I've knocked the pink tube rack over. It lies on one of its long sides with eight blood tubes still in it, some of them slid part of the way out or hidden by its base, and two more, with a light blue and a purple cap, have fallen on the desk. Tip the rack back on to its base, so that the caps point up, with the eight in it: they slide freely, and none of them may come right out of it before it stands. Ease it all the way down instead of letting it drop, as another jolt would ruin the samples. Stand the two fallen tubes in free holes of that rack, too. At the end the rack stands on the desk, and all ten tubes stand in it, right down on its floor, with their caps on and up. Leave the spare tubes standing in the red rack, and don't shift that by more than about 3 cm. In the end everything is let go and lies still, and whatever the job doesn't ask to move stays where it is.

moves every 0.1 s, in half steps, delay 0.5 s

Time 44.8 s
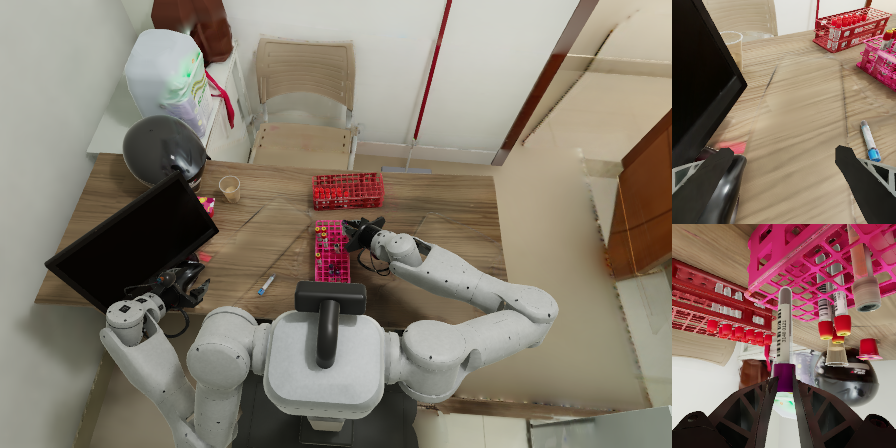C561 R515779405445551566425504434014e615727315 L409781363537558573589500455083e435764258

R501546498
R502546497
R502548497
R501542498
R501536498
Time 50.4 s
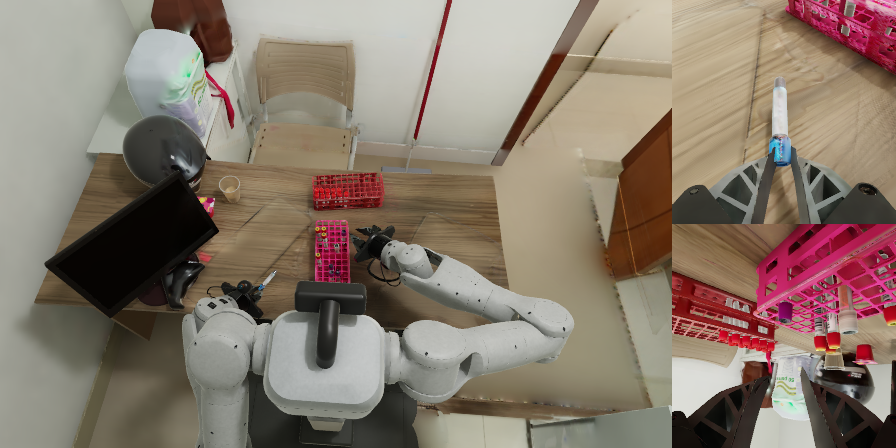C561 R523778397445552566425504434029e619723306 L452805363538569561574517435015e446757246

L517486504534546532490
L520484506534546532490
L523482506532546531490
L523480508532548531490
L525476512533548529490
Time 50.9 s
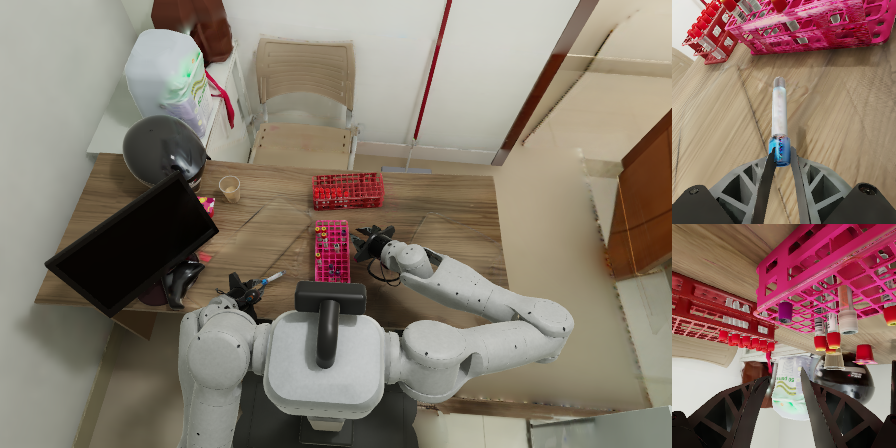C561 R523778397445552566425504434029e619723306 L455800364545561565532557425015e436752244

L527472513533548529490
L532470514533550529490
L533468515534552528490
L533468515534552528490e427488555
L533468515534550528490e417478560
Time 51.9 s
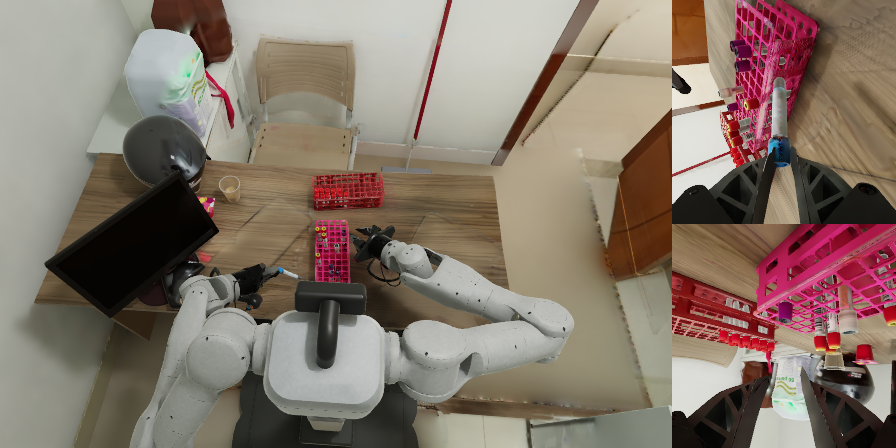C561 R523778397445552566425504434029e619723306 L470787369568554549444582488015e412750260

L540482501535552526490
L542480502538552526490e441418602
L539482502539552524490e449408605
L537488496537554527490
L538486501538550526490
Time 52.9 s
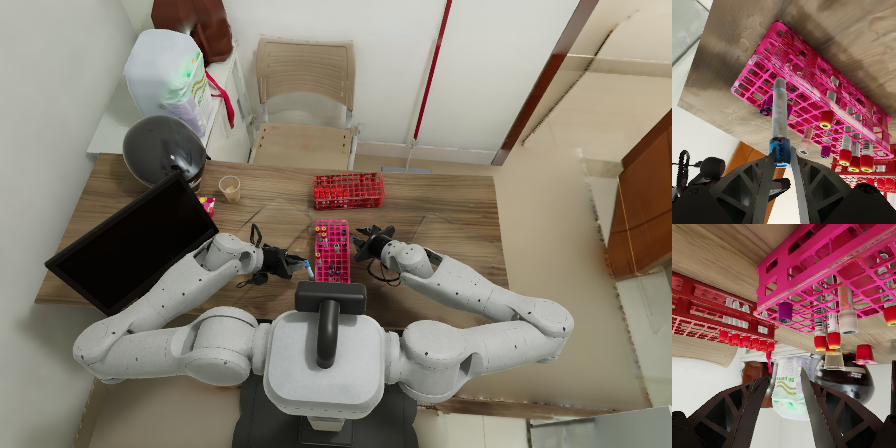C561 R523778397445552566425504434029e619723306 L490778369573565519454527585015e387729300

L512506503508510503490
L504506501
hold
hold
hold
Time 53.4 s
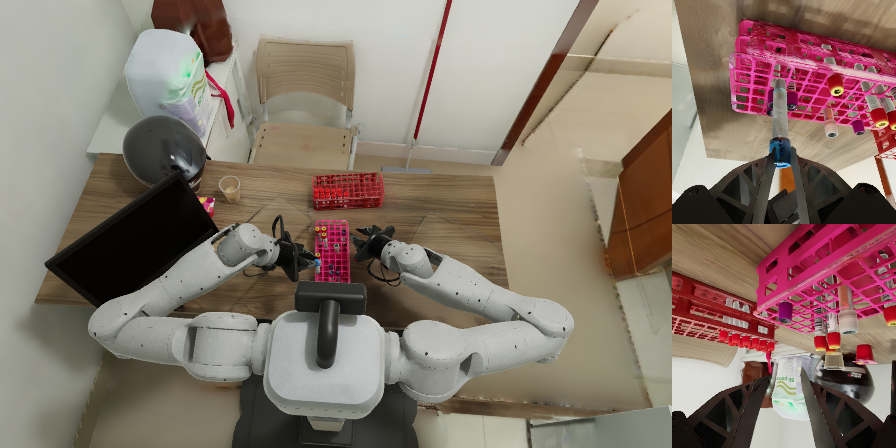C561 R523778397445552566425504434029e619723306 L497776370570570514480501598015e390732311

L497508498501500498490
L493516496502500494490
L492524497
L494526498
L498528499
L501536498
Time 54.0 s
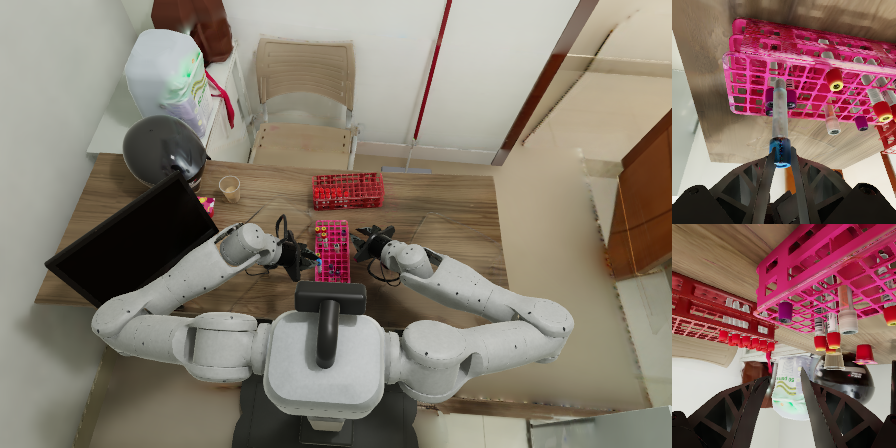C561 R523778397445552566425504434029e619723306 L498777370570570513482500598015e390732312

L501542498
L503544499
L503544499
L504544498
L502538497
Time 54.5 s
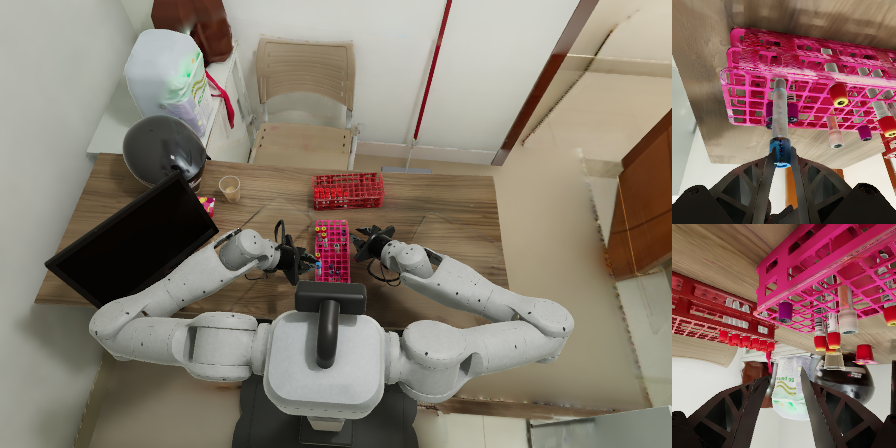C561 R523778397445552566425504434029e619723306 L497784370571569514481499598015e390733310

L502532497
L500518500
L500508500
L500502500
hold
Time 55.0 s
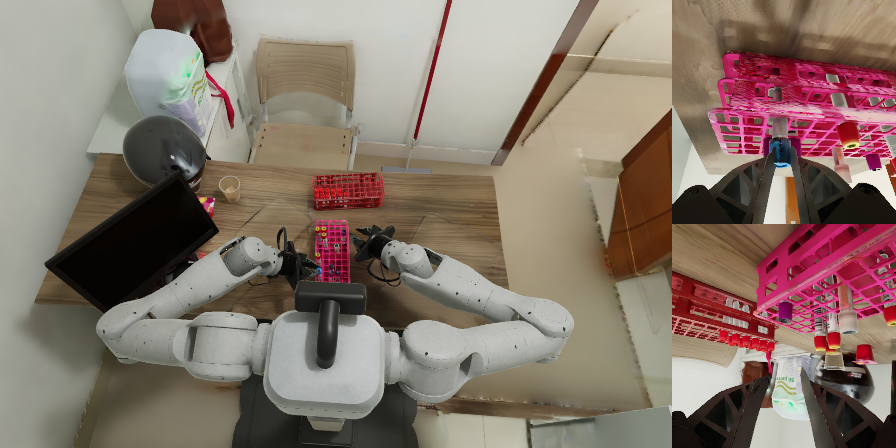C561 R523778397445552566425504434029e619723306 L497794370571569514481500598015e391736309

hold
L501500498500500500516
L501500498500500500516
L491484499500500500512
L481468497
L468444498
L463428494
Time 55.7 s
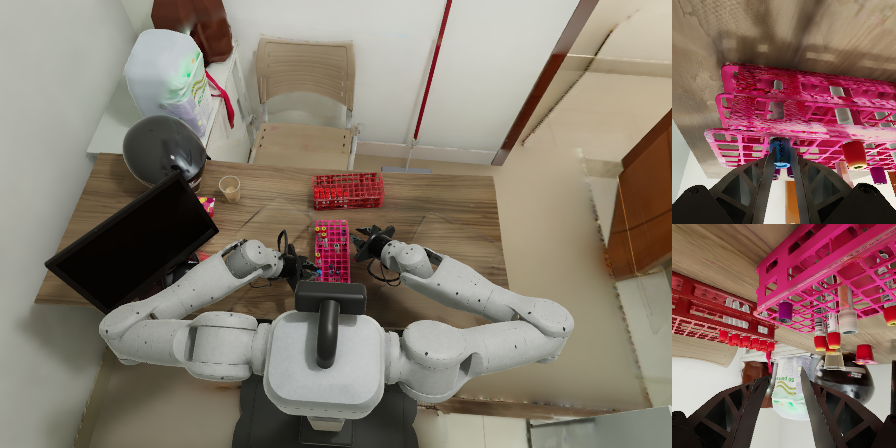C561 R523778397445552566425504434029e619723306 L497797370571569514481500598016e392737309

L465430495
L471440497
L479458498
L484470499
L491484499
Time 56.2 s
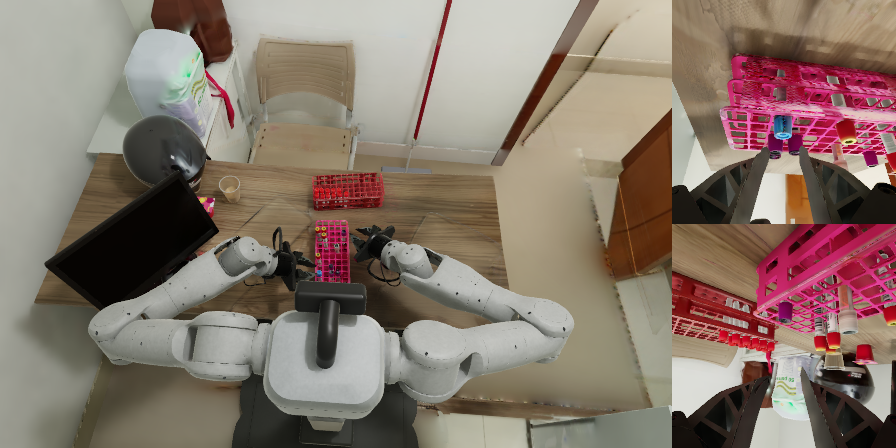C561 R523778397445552566425504434029e619723306 L493786368572568513481501598028e388730307

L496494499
hold
hold
hold
hold
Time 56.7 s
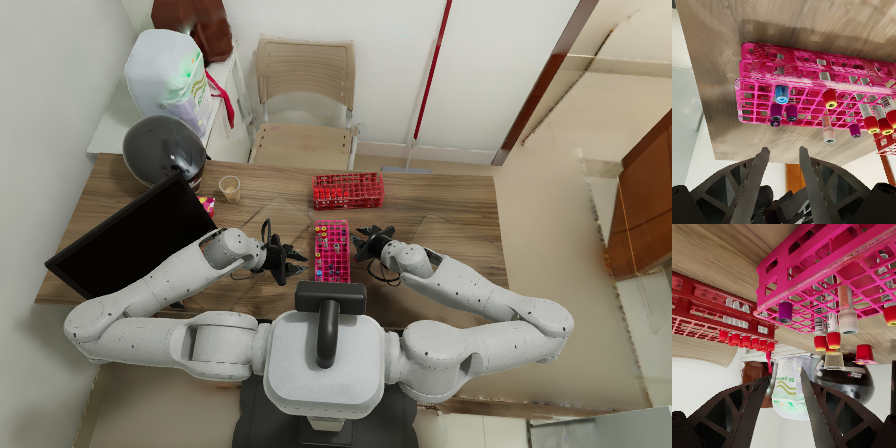C561 R523778397445552566425504434029e619723306 L488777368571569514481500598028e384718306

hold
hold
hold
hold
hold
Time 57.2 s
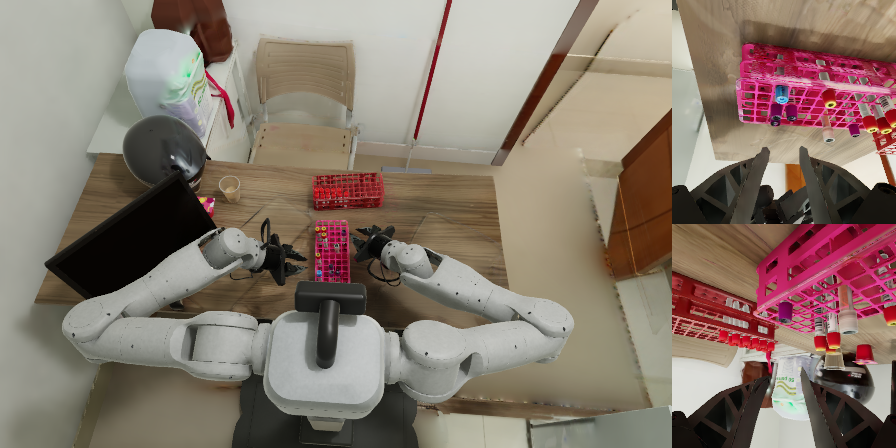C561 R523778397445552566425504434029e619723306 L488776368571569514481500598028e384717305

hold
hold
hold
hold
hold
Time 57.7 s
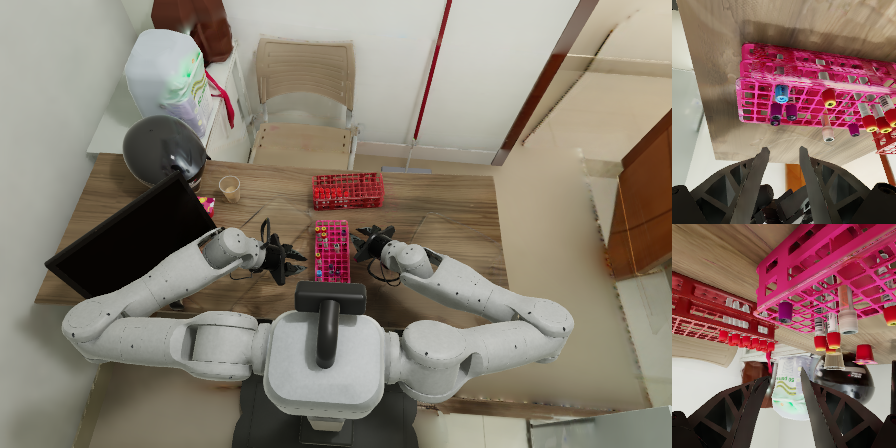C561 R523778397445552566425504434029e619723306 L488776368571569514481500598028e384717305

hold
hold
hold
hold
hold
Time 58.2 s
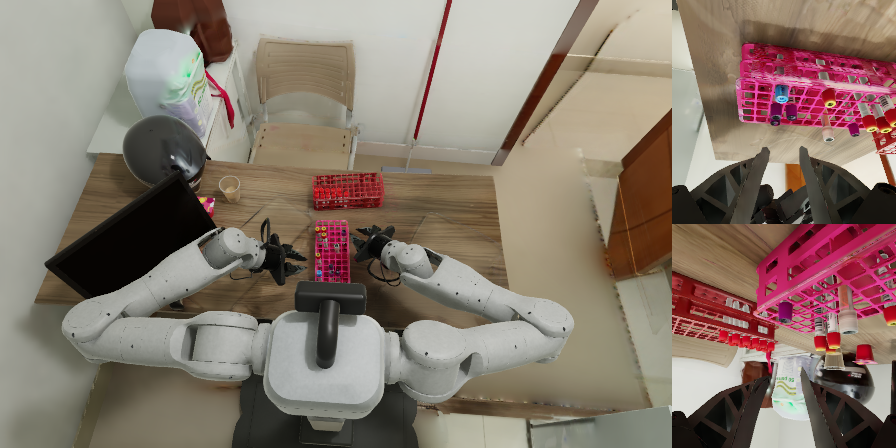C561 R523778397445552566425504434029e619723306 L488776368571569514481500598028e384717305

done
